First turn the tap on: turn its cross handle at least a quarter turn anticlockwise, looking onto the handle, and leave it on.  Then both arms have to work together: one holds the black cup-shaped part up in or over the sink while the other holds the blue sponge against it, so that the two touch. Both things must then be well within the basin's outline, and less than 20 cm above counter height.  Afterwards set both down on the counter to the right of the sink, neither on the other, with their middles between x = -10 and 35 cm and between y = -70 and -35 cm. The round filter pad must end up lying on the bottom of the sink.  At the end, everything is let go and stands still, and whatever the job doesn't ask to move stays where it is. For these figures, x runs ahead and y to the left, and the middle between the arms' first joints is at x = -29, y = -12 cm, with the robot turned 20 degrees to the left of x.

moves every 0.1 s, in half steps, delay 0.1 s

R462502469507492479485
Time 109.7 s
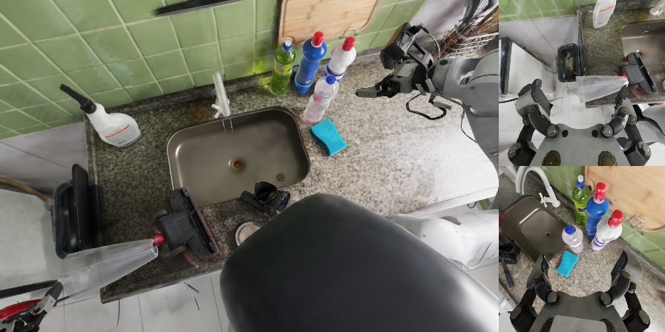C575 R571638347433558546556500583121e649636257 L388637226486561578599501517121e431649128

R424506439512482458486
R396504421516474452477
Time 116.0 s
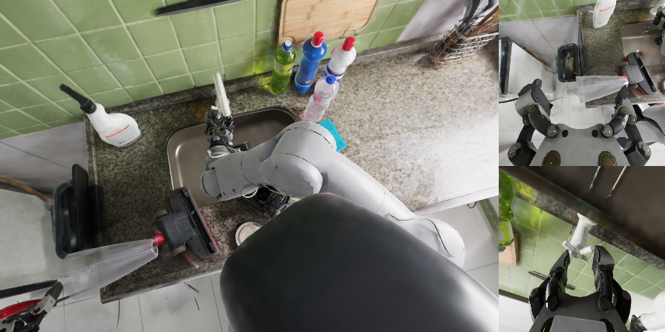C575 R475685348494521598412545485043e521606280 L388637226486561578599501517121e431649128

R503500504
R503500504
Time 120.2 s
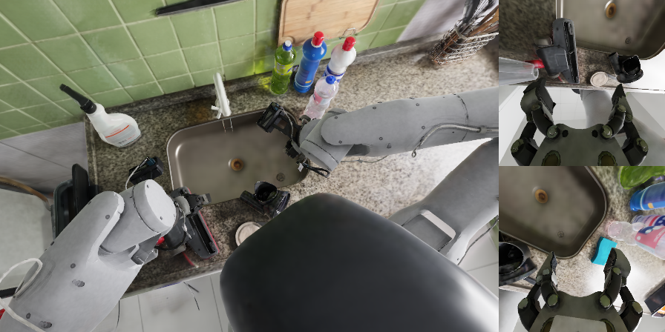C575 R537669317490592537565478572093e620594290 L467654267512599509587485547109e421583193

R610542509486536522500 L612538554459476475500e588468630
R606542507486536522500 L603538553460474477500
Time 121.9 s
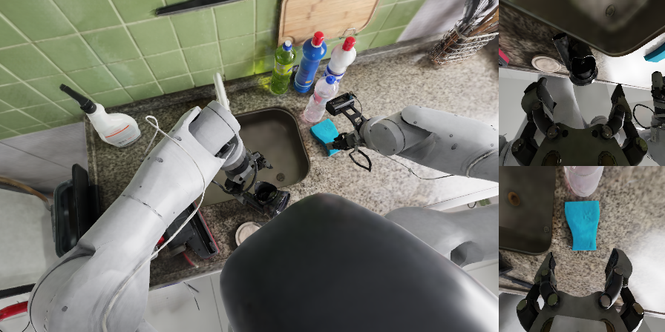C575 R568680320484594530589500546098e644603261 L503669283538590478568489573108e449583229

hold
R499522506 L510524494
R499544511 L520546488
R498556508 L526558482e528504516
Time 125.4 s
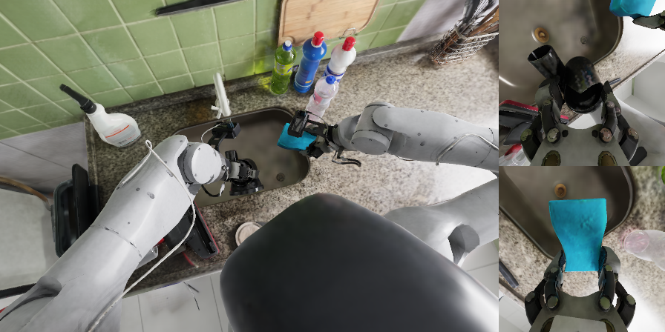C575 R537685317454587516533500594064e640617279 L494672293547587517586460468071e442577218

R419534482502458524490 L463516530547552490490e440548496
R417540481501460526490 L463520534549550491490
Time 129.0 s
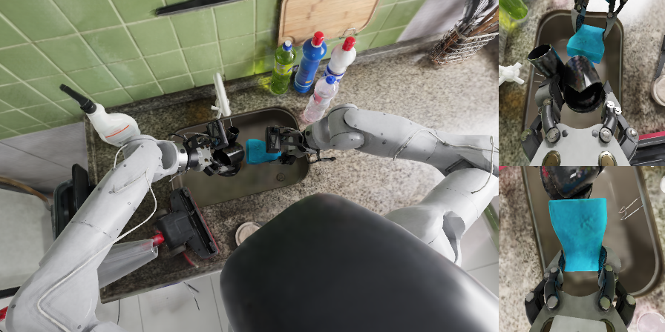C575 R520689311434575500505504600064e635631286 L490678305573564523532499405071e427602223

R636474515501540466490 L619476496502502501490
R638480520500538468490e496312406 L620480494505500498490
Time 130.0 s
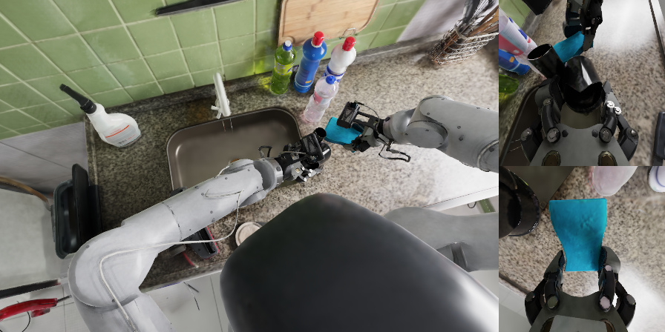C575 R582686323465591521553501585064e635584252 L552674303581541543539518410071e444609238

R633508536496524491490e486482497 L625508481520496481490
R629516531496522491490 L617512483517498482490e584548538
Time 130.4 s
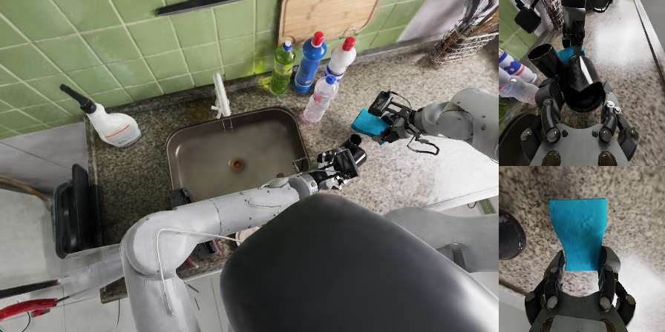C575 R607688330473593524565499576064e634583252 L576676300584523550544525414071e460619246

R570552514497506498490 L558546507
R538550505 L527542513
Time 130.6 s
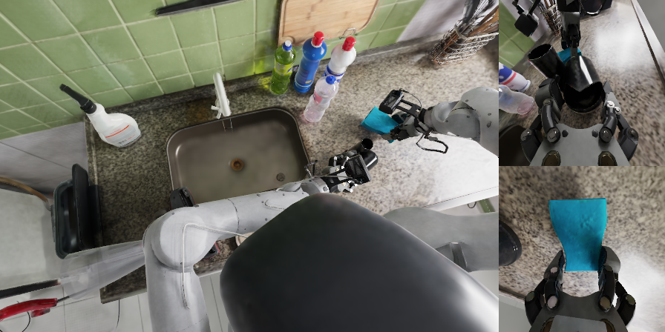C575 R614692332474594524566499575064e635585254 L583680300584522550544525414071e466623247

R520540502e498506529 L511534509
R509522500e493496521 L501520507e517500503
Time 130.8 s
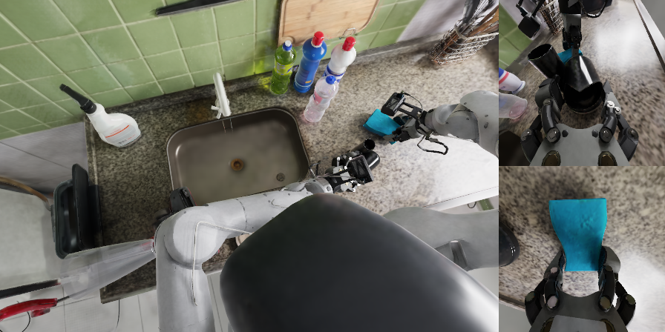C575 R615696333473593524567500575064e636586257 L584684300584522550544525414071e468626248

R511510497 L498508503e511492501
R505502498 L497502505
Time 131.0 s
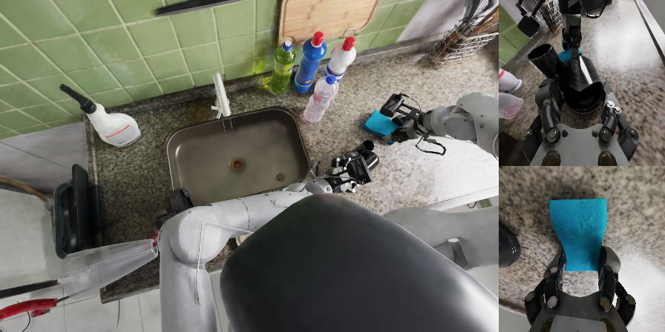C575 R616697332474594523567500575064e635586258 L585685300584522550544525414071e470626248

R505502498 L496500507
R505502498 L496500507
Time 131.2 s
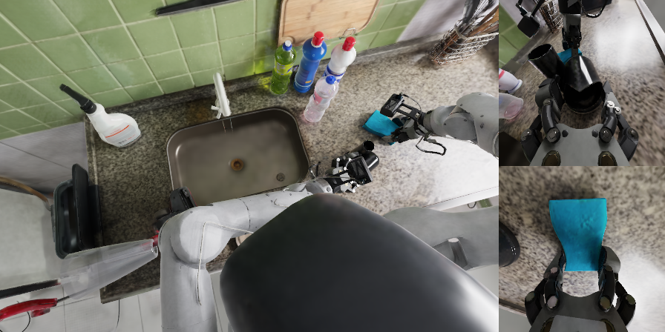C575 R616697332474594523567500575064e635586258 L585685300584522550544525414071e470625248

R505502498 L494500506
R503502499 L495500504
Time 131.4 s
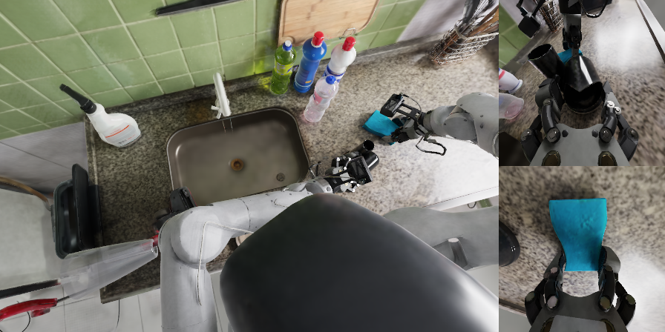C575 R616697332474594523567500575064e635586258 L584685300584522550544525414071e470625248

L498500503
hold
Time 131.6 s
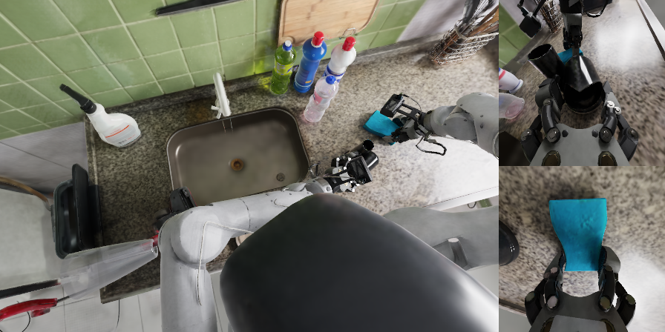C575 R616698332474594523567500575064e635586258 L584685300584522550544526414071e470625248

hold
hold
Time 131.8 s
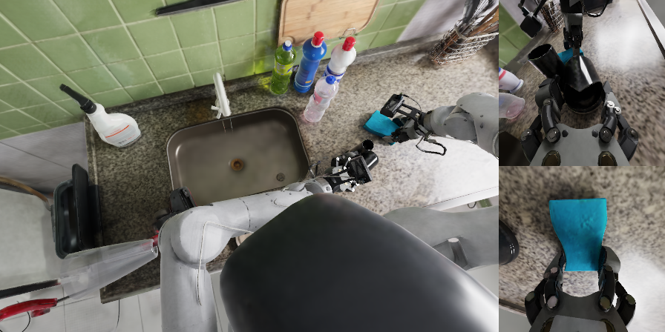C575 R616698332474594523567500575064e635586258 L584685301584522550545526414071e470625248

hold
R500500500500500500535 L500500500500500500534
R500500500500500500535 L500500500500500500534
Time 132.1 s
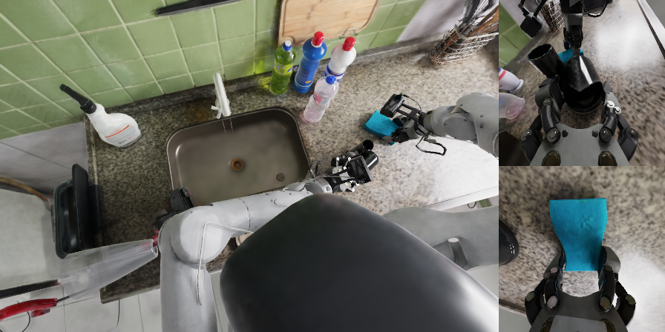C575 R616698332474594523567500575071e635586258 L584685301584522550545526414077e470625248

R500500500500500500527 L500500500500500500527
R500500500500500500508 L500500500500500500508
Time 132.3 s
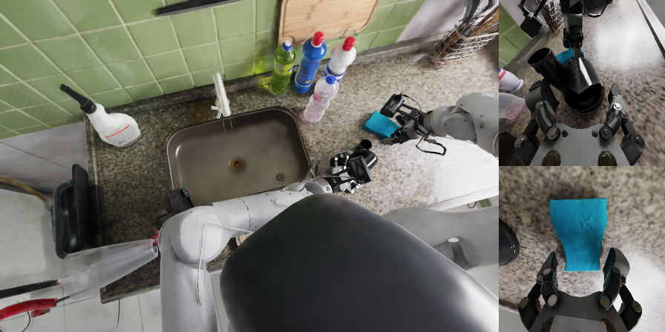C575 R616698332474594523567500575097e635586258 L584685301584522550544526414103e470625248

hold
hold
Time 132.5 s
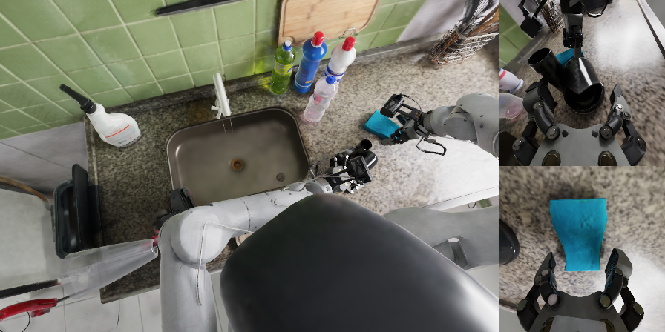C575 R616698332474594523567500575098e635586258 L584685301584522550544526414104e469625248

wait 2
R500470500 L472486484
R500440500 L445474467
R506414506 L424466464493494505500
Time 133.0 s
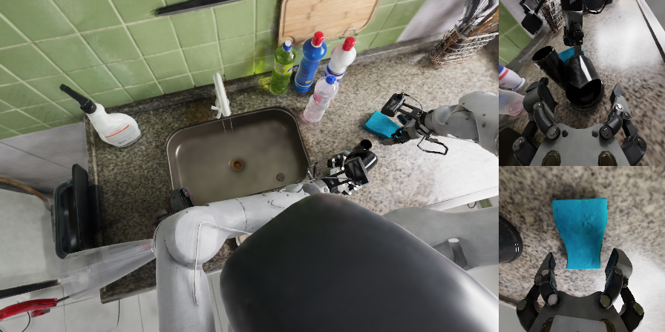C575 R616693332474594522567501574098e634583256 L579683298583522551545526414104e464622247

R510404506 L416466466482490511500
R516394509 L402464475469482519500
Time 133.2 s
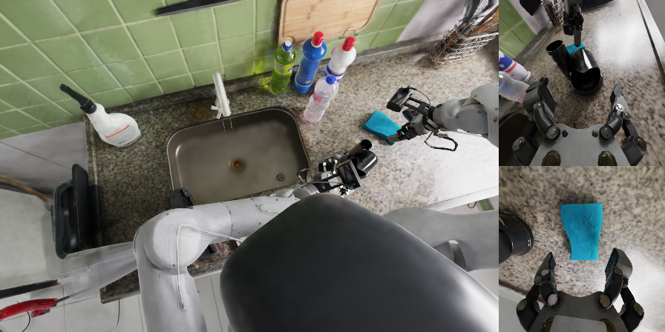C575 R616684332473594522567502575098e631580253 L570680295580529552547522415104e457615244

R520390509e460454466 L391466478460476526500
R515432506 L389460477458474527500
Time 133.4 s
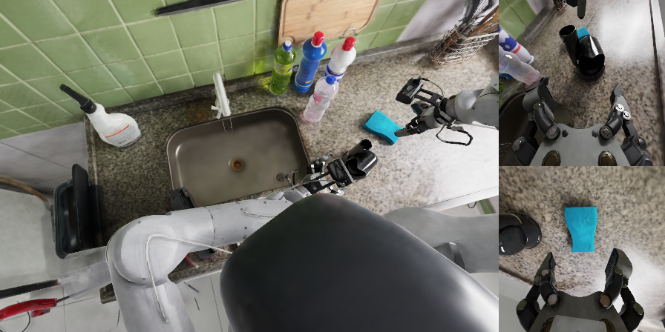C575 R617673332473594522566502575098e628576250 L558678293572545554554514417104e449606240

R510476506 L389462477457472528500
L395468471458470527500
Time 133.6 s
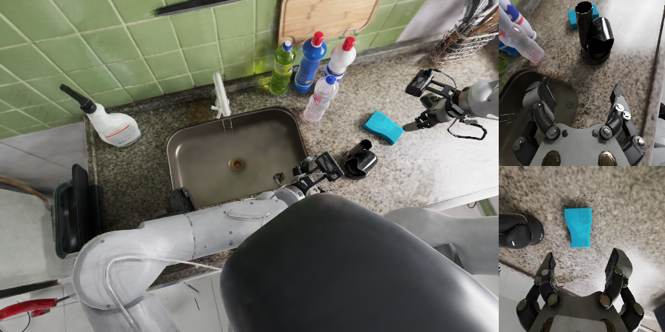C575 R619670333474594523567500574098e626574249 L546675291560561552562506421104e444598234

L400472462458468525500
L405484449458464522500e491428447
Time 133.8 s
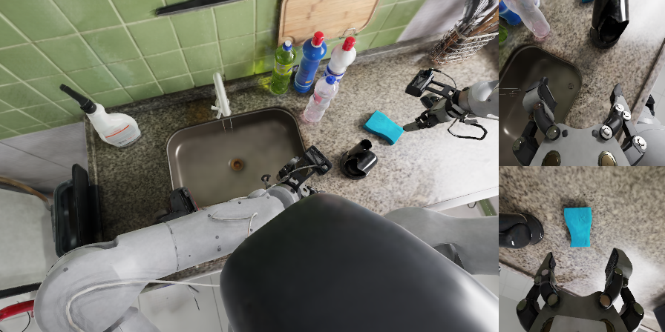C575 R619670333474594523567500574098e626574249 L535673287548575547570500429104e441590228

Re512510491 L411490443459460520500e502432451
Re513512489 L416502430458456522500
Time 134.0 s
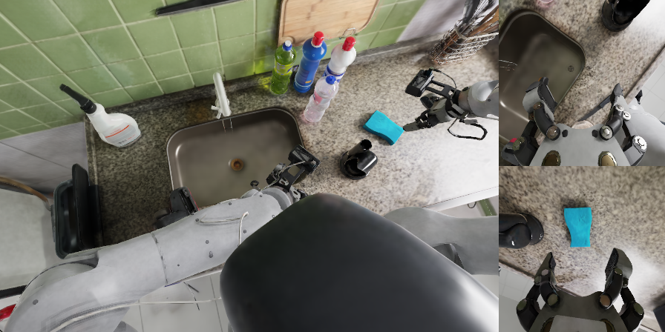C575 R619670332475594522567500574098e627575248 L526673281535585540581495441104e440584224

R496498503 L422508422458452522500
L429516410457452519500
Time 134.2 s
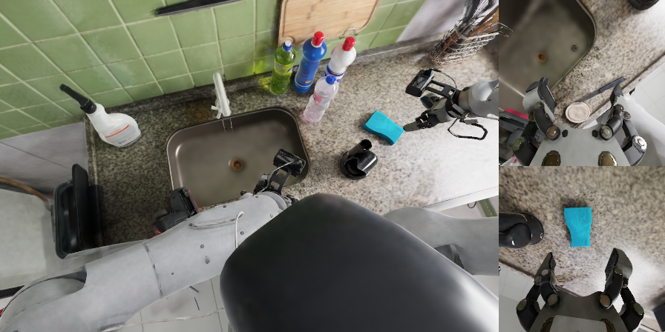C575 R619670333474594523567500575098e628575248 L517674273521593531591494458104e440581221

L431520406458450518500
L437526407459452516500e519466479
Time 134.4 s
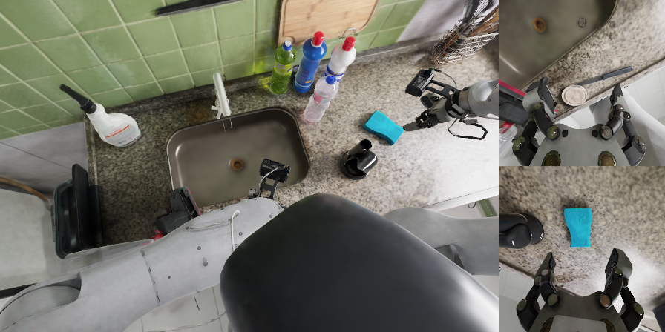C575 R619670333474594523567500575098e628575248 L509676264509598519597495477104e441578219

L443530410463456513500e523464479
L450544430475466511500
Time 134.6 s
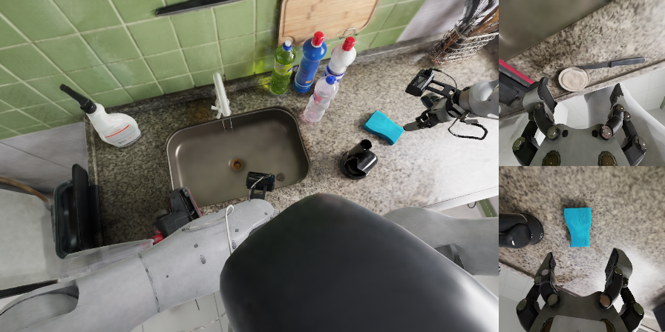C575 R619670333474594523567500574098e628576248 L504679255503600506600497495104e442576217

Re514512492 L465558439484474505500
Re513512493 L483540461490486501500e500504504
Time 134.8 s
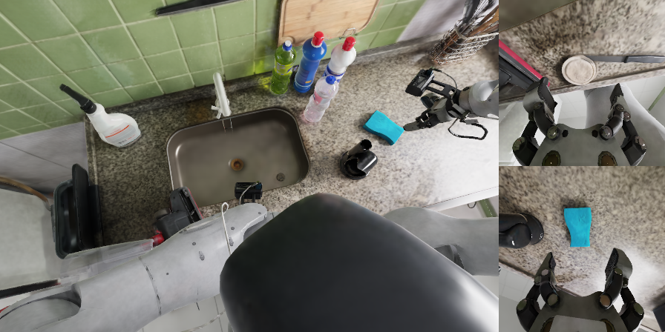C575 R619670332475594523567500574098e629576247 L500684250501600502600499505104e442576217

R495500502 L495514481e511490497
hold
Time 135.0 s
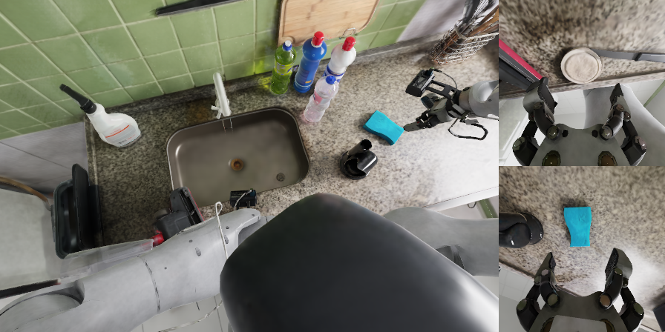C575 R619670333474594523567500574098e629577247 L500686248501600500600499506104e442577218

hold
hold
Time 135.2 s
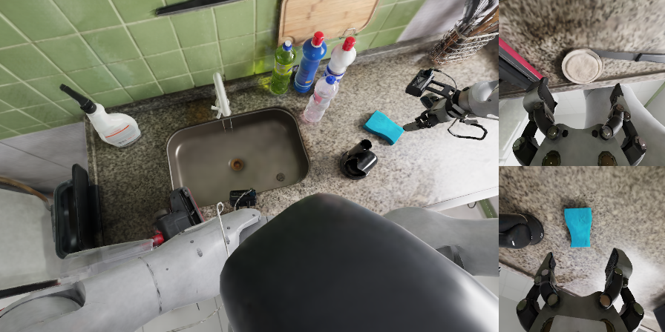C575 R619670333474594523567500574098e629577247 L500686248501600500600499506104e442576217

hold
hold
